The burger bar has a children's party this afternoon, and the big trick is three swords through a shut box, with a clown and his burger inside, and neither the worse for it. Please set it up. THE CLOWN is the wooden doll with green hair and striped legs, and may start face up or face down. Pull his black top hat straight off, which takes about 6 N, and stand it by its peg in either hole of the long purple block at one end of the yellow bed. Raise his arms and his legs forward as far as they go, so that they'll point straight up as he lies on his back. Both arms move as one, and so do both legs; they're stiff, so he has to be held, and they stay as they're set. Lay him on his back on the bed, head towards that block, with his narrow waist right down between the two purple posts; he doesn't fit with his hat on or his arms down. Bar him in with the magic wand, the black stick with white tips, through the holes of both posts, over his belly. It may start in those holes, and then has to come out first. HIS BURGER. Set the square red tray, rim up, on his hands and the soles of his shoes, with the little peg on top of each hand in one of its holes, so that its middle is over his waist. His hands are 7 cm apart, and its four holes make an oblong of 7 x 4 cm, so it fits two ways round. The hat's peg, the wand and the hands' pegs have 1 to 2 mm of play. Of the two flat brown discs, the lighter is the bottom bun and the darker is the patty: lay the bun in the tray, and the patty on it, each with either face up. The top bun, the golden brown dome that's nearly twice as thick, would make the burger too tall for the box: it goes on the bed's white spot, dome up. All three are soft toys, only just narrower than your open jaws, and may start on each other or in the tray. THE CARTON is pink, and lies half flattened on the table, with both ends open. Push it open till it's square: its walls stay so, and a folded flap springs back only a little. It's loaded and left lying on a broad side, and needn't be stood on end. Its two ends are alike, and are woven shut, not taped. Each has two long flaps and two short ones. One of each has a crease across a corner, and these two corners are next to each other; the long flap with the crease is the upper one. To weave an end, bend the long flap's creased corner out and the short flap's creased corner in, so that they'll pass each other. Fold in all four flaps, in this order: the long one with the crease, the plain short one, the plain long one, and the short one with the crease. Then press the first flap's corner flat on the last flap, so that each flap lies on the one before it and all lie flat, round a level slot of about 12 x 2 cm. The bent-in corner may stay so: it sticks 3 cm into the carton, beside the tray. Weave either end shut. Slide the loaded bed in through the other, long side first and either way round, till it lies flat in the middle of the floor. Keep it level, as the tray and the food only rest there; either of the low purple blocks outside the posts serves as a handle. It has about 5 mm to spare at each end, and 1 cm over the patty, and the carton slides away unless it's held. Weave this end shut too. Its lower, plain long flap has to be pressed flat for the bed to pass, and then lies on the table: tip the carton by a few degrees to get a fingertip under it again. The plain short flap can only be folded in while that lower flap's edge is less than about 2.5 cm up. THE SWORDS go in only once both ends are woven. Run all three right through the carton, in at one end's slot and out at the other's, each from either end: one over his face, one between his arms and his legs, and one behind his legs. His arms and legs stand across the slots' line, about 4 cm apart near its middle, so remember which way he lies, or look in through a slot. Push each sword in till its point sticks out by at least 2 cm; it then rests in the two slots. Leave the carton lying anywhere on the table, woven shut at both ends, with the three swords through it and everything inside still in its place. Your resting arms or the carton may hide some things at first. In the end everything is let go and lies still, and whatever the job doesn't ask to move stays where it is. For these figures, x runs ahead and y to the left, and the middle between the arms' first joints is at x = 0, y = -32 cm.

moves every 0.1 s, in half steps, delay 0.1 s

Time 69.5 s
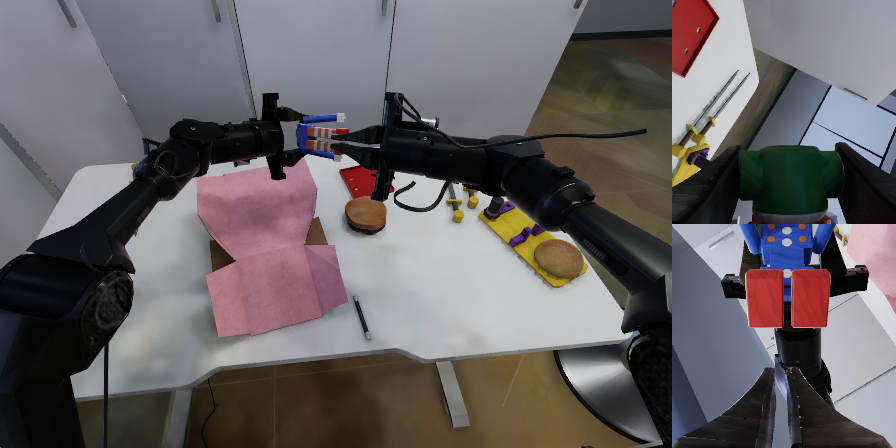C549 R497578356412517544491586450006 L486596389571533563497413549049

R475518536
R497520534
R515520531
R526520530
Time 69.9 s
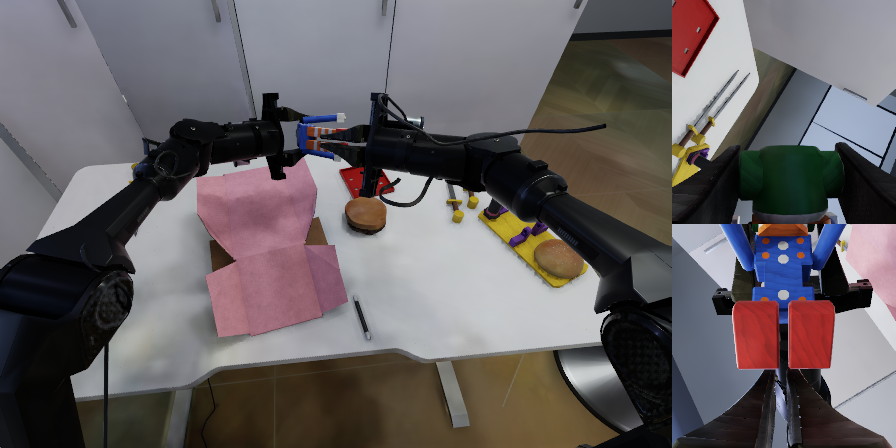C549 R495581361412518545492586449006 L486596389571533563497413549049

R528520530
R522516526
R520516528
R516516529
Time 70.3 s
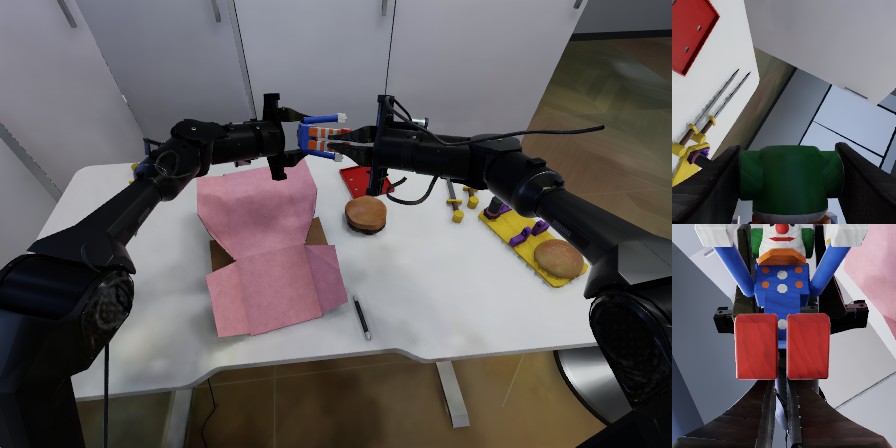C549 R497583364412518543492586449006 L486596389571533562497413550049

R516518529
R516518529500506498500
R514518529500506498500
R514516529500506498500
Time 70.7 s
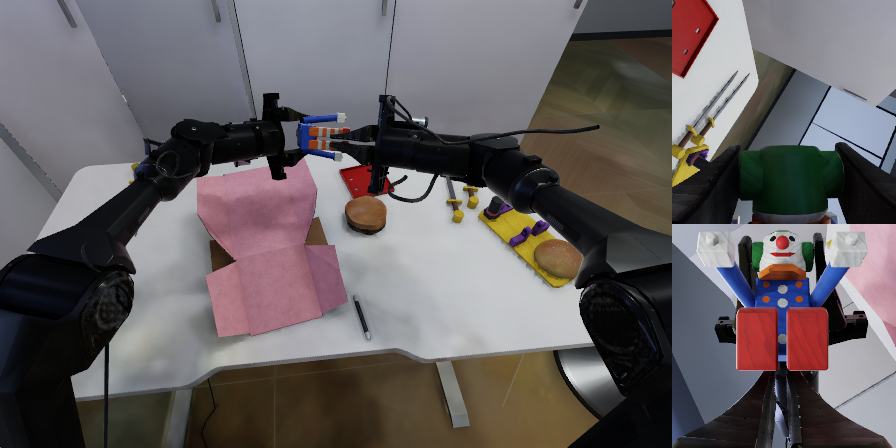C549 R498585367411517543492586450006 L486596389570533563497413549049

R512518529500506498500
R512516527500506498500
R510514523500506498500
R511510517500506498500
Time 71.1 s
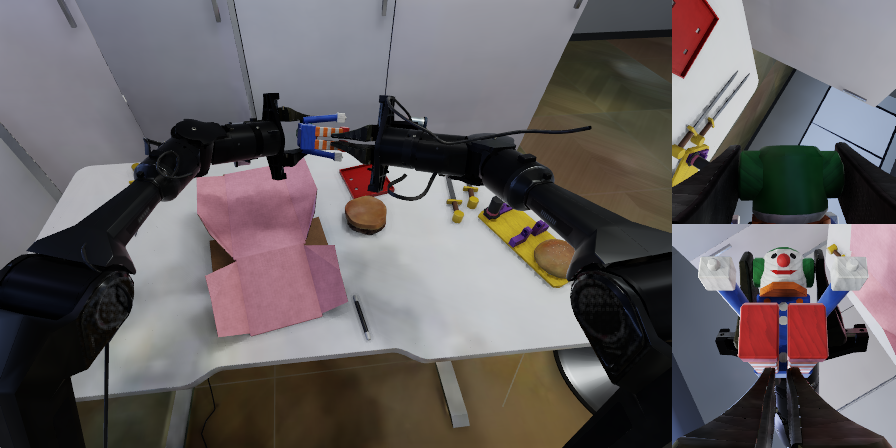C549 R498586369411517543492586450006 L486596389570533563497413549049

R511510515498506498500
R511510515498506498500
R511510515498506498500
R511510515498506498500
R511510513498506498500
R509508511
R507508509
R505508508
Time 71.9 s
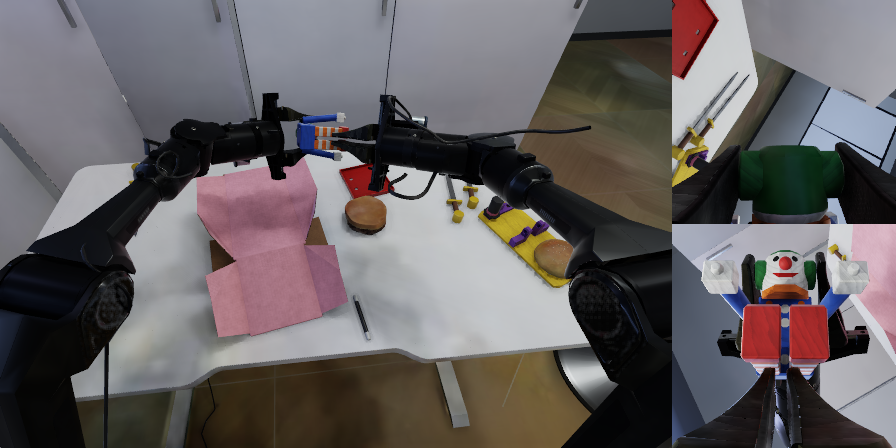C549 R498586370411516543492586450006 L486596389570533563496413549049

R505508506
R505508506
R503506506
R504506504
R502504502 L502496498
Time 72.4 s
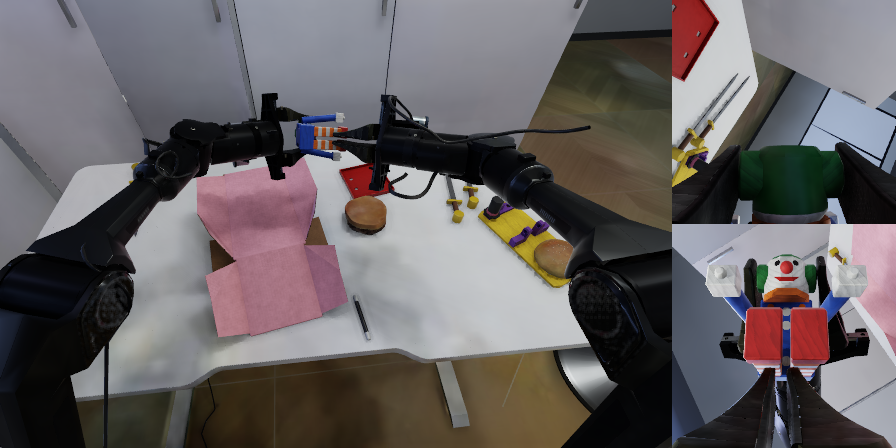C549 R499586370412517544491586450006 L485597389570533563496413549049

R502504502 L502496498
R500504500 L502496498
L502496498
L502496498
L502496498
L502496498
hold
R504500494500500498540 L502496498
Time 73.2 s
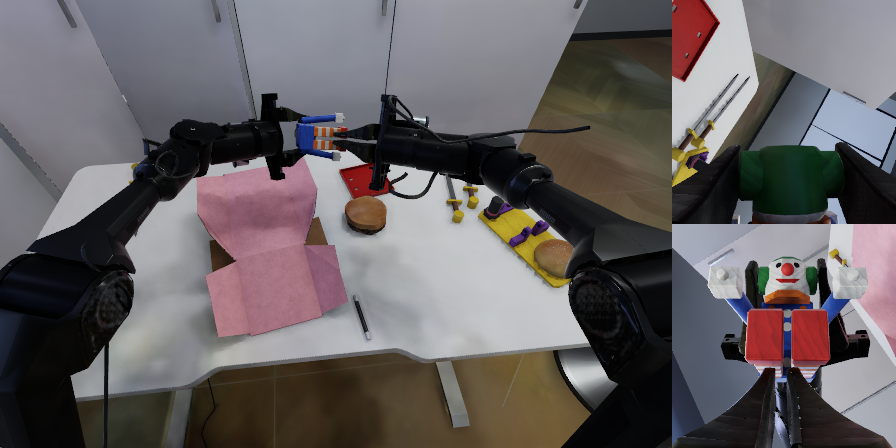C549 R499586371412517544491586450006 L485597389570533563496413550049

R507498491500500498540
R506496482500498498540 L502492500
R500498478500496498525 L500486502
R502496482500496500512 L500488502
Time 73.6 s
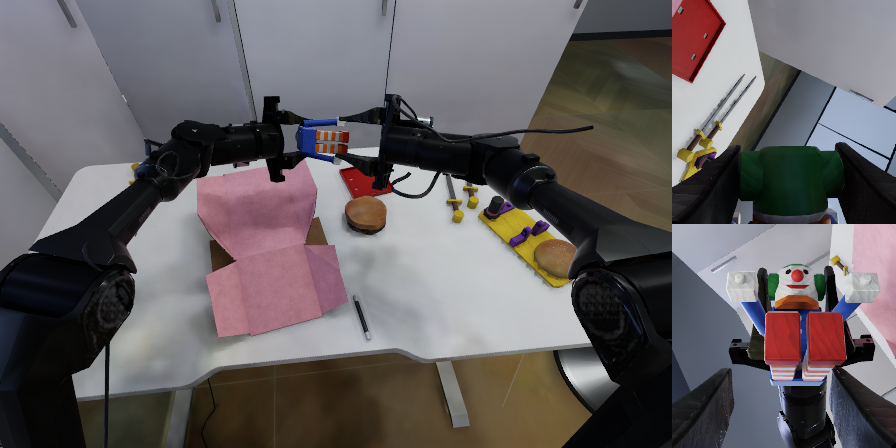C549 R501588371414518547490585449061 L486597389571534562498413550049

R501492484502494500500 L498494504
R492480477506488502500 L491514509
R482476472506484504500 L489526511499496506490
R477476468506484504500 L491526509
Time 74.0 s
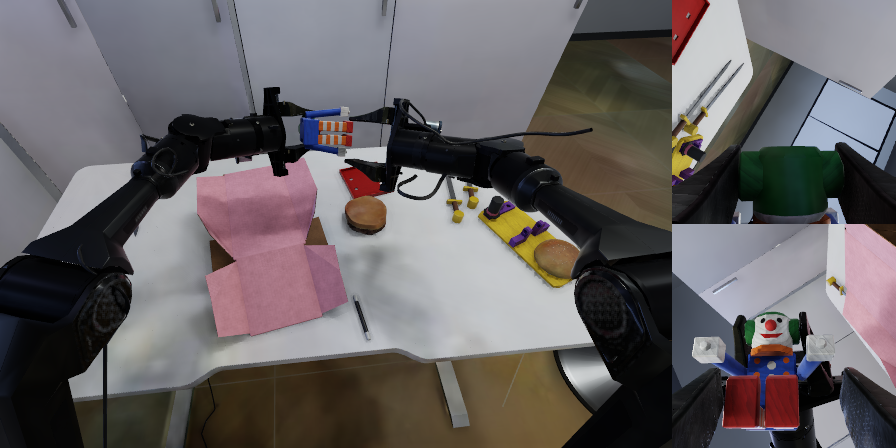C549 R505590374417521551490585448063 L488593388572531562496413549049

R475474466506484504500 L491524509
R473470464506482504500 L491522507
R473470464506482504500 L494514505
R475472468506484504500 L496506504
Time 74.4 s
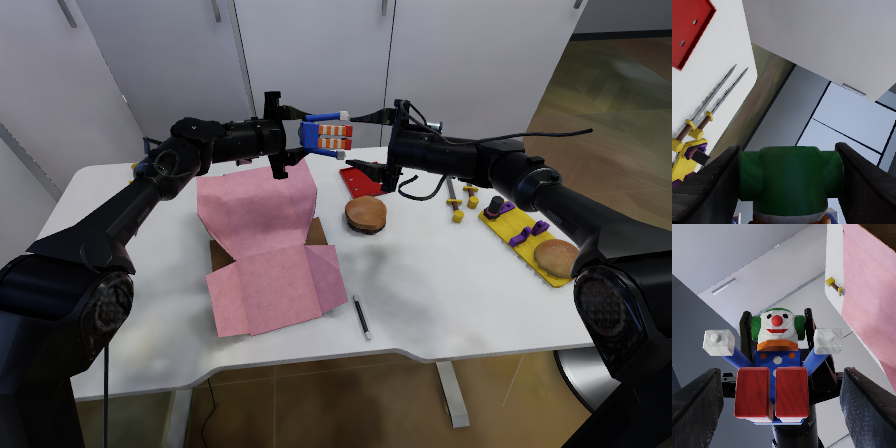C549 R505590374416521550490585448063 L487596388571532562497413549049

R480474476506490504500
R487478485506494502500
R493484491
R498490498
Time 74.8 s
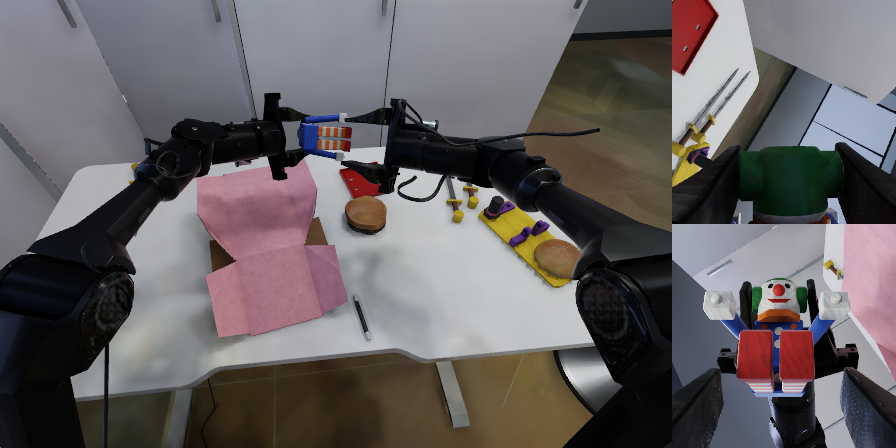C549 R503588370413519546492586450063 L487596388571533562497413549049

R500494500
hold
hold
hold
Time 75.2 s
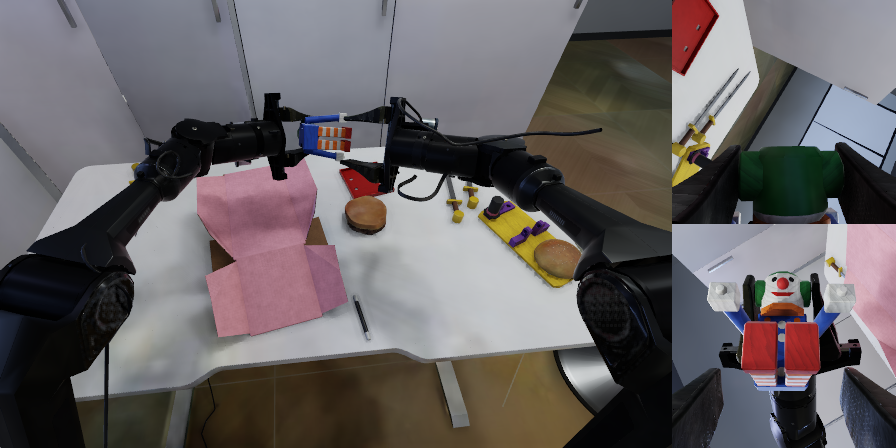C549 R503587370413518546492586450063 L487596388571533562497413549049

hold
hold
R492502505498498500486
R483504511498498500486
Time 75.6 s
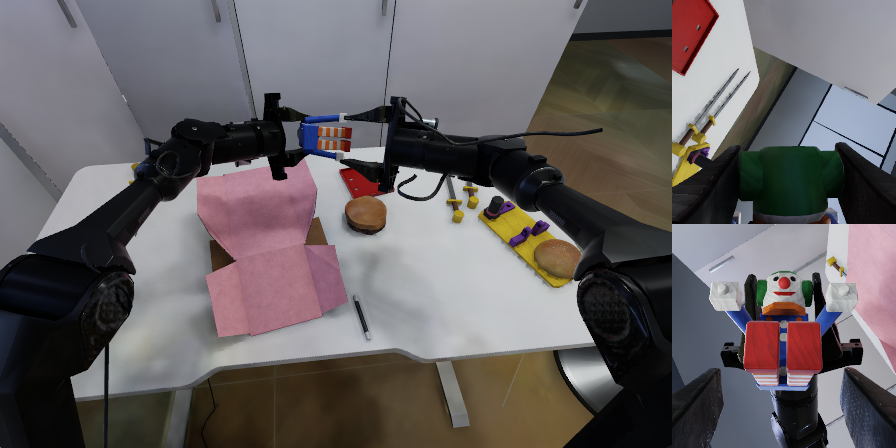C549 R503587370413518546492586450057 L487596388571533562497413549049

R479506512498498500493
R483514511
R487516513494500499500
R489518517494500499500
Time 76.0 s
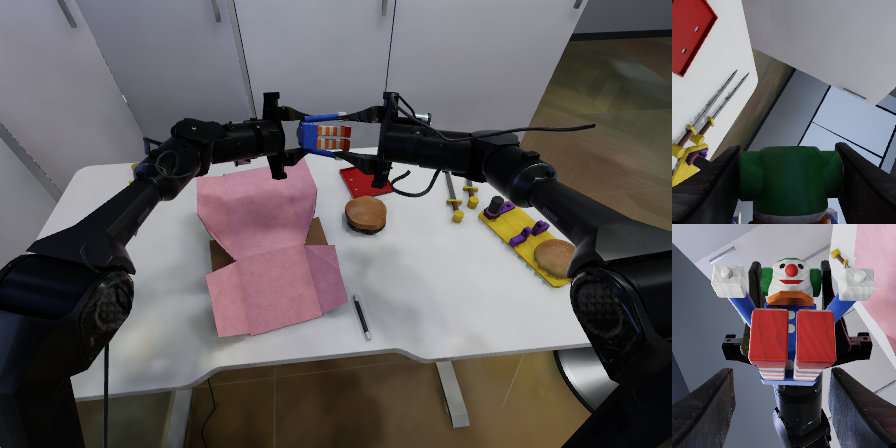C549 R499585371412517544492587451050 L486596389570533563497413549049

R488520519494500498500
R486520519494500498500
R489520515494500498500
R495520514494502498500
